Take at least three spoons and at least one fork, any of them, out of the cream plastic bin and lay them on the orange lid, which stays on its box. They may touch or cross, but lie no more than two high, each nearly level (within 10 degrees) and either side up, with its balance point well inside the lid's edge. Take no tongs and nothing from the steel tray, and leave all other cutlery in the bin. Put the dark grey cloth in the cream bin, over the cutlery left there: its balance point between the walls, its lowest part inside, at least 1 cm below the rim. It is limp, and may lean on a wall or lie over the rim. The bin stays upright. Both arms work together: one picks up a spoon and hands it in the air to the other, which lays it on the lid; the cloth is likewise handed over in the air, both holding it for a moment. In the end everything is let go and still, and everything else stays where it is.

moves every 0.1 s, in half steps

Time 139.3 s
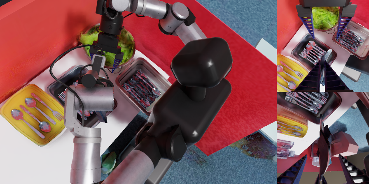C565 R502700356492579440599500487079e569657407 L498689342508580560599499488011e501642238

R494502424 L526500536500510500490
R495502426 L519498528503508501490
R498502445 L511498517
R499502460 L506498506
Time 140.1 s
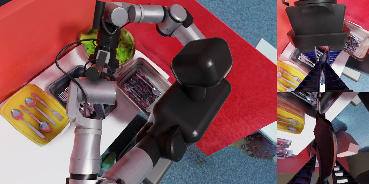C565 R501700341493580440599500488027e566656403 L501689347510579560599500484011e500640242

R500502500499500498465 L504498503
R500500500499500498482 L504498503
R498500501500500500490 L505498502499502498492
R497500499501500502490 L505498502499502498492
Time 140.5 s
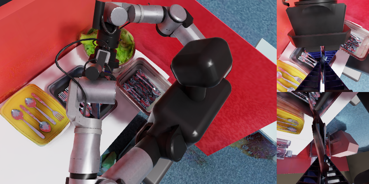C565 R501700341494580440599499489011e566656403 L501689347510580559599500484009e500640242

R497500499501500502490 L504498503500500500492
L504498503
L503498501
L503498501
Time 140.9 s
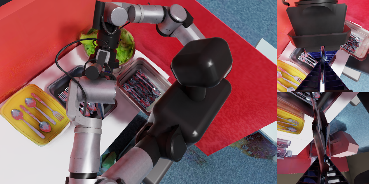C565 R501700341494580440599500489011e566656403 L501689347510580559599499484009e500640242

L504498503
L504498503
L504498500
L504498500
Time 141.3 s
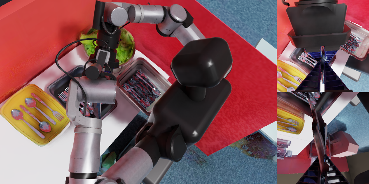C565 R501700341494580440599500489011e566656403 L501689347510580559599500484009e500640242

L504498503
L504498503
L503498501
L503498501
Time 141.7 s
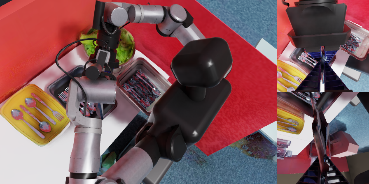C565 R501700341494580440599500489011e566656403 L501689347510580559599500484009e500640242

L504498503
L504498503
L503498501
L503498501
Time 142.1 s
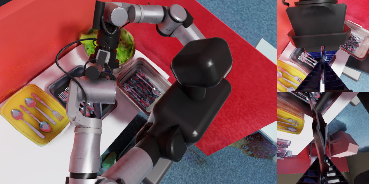C565 R501700341494580440599500489011e566656403 L501689347510580559599500484009e500640242

L504498503
L504498503
L503498501
L503498501
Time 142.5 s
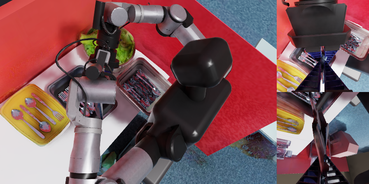C565 R501700341494580440599500489011e566656403 L501689347510580559599500484009e500640242

L504498503
L504498503
L503498501
L503498501
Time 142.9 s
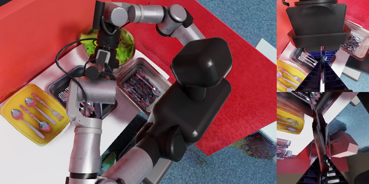C565 R501700341494580440599500489011e566656403 L501689347510580559599500484009e500640242

L503498501
L503498501
L504498503
L504498503
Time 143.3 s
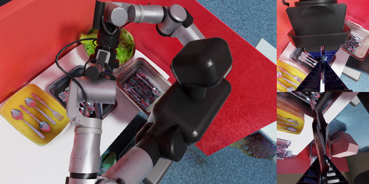C565 R501700341494580440599500489011e566656403 L501689347510580559599500484009e500640242

L503498501
L503498501
L503498501
L503498501
L503498501
L503498501
L503498501
L503498501
L503498501
L503498501
L503498501
L503498501
L503498501
L503498501
L503498501
L503498501
L503498501
L503498501
L503498501
L503498501
L503498501
L503498501
L503498501
L503498501
L503498501
L503498501
L503498501
L503498501
L503498501502502499532
L503498501502502499532
L500498500500500500524
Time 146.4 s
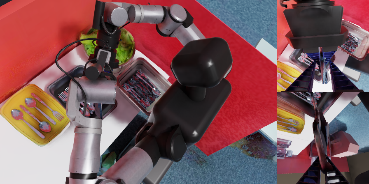C565 R500700341493580440599500488011e566656403 L502689347511579560599499483037e500640242

L498500501500498500505
hold
hold
hold
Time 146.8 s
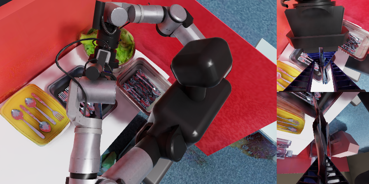C565 R500700341493580440599500488010e566656403 L501689347510579560599499484040e500640241

R506500503499496498490 L491496480
R514500509499494498490 L485494458
R523500513500490500490 L475490436
R530500518500486500490 L469486424
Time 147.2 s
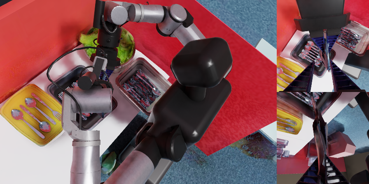C565 R504701343497580440600500494010e567656404 L498687337511580560599499483040e503643235

R539500522498480501490 L468484426
R545498526498476501490 L472486434
R556498534499472498490 L479490452
R562498535499470498490 L484492465
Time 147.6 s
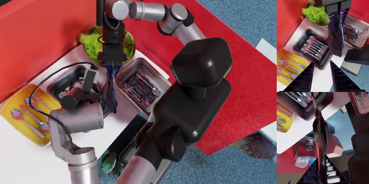C565 R514701349508580441599500513010e568657406 L493685325510580560599499483040e507648228

R568500543500466500490 L493496483
R579500546498460501490 L495498496
R584500548497458499490
R585500550499458498490
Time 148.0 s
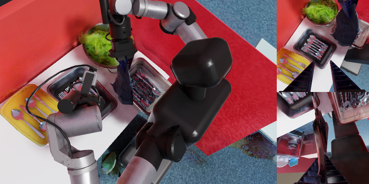C565 R530701360525580445591500541010e572657410 L492685324510579560599499484040e508649227

R585508550499456498490
R583516551500456500490e527466517
R569546545504464498490
R554570537506470494490
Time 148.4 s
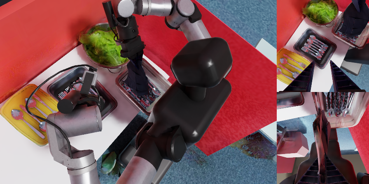C565 R545707369539580455576500565010e576655413 L492685324510579560599499484040e508649227

R538590525503478494490
R525594518503486494490e496526502
R535582531505490493490e507512510
R549566551509490491490
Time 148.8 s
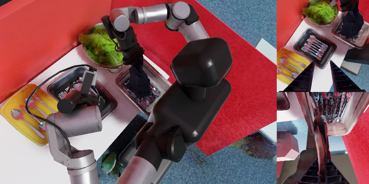C565 R552724376547580463568494573010e576660415 L492685324510579560599499484040e508649227

R560546566510492493490
R565536567509494491490
R566530569509494491490
R567532566509494491491e533486519
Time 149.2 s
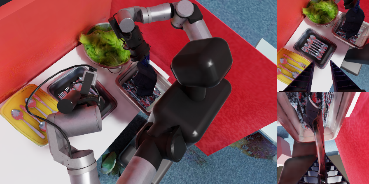C565 R564731390553580470564486576010e583661420 L492685324510579560599499484040e508649227

R558536558509494491491e522484511
R549538551509494491491
R535544536509496491491
R527548526507498492491
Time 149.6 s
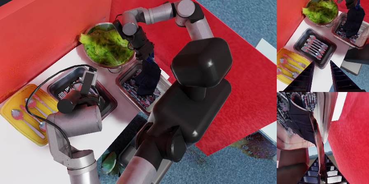C565 R572739399558578477560477577010e585661421 L492685324510579560599499484040e508649227

R517544516506498494491
R512538510506498494491
R507528505504500495491
R507522505
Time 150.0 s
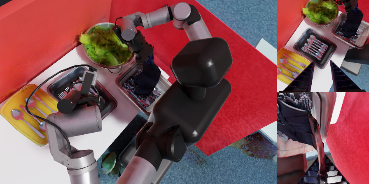C565 R574746401561577481559473576010e583665421 L492685324510579560599499484040e508649227

R505512504
R503506501e495496496
Re495494496
hold
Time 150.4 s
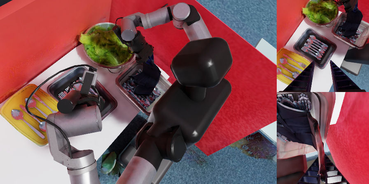C565 R575747401561577481559473576010e583665421 L492685324510579560599499484040e508649227

R502500499502498499540
R502500499502498499540
R502500499500500500532
R501500502500500500512
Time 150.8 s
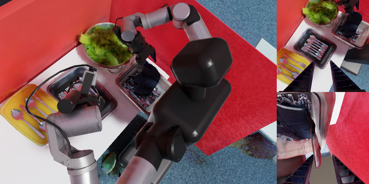C565 R575747401561577481558472576049e583665420 L492685324510579560599499484040e508649227

hold
hold
hold
hold
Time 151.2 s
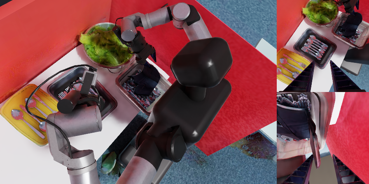C565 R575747401561577481558472576049e583664420 L492685324510579560599499484040e508649227

R488488502499500503500
R477476503498500508500
R458458506497502515500
R448446509498502517500
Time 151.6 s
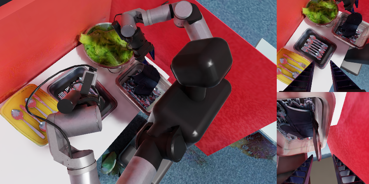C565 R569741402556580480560477577049e583661420 L492685324510579560599499484040e508649227

R447444510498502517500
R450448508496500518500
R462460509498500513500
R472470506498502510500
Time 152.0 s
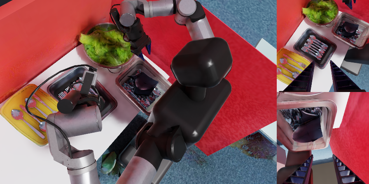C565 R561732404548585478562484577049e583656419 L492685324510579560599499484040e508649227

R487486500
R496494500e497486495
Re494490494
hold
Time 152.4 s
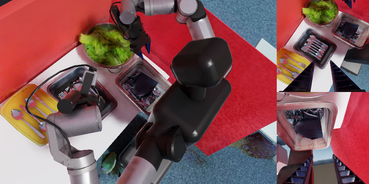C565 R560731404546586478563486576049e583654419 L492685324510579560599499484040e508649227

hold
hold
hold
hold
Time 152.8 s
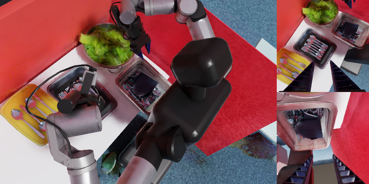C565 R560731404546586478563486576049e583654419 L492685324510579560599499484040e508649227

hold
hold
hold
hold
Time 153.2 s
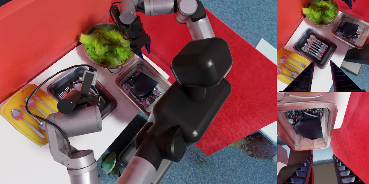C565 R560731404546586478563486576049e583654419 L492685324510579560599499484040e508649227

hold
hold
hold
hold
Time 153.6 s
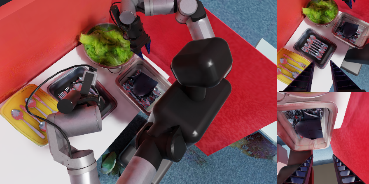C565 R560731404546586478563486576049e583654419 L492685324510579560599499484040e508649227

hold
hold
hold
hold
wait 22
done
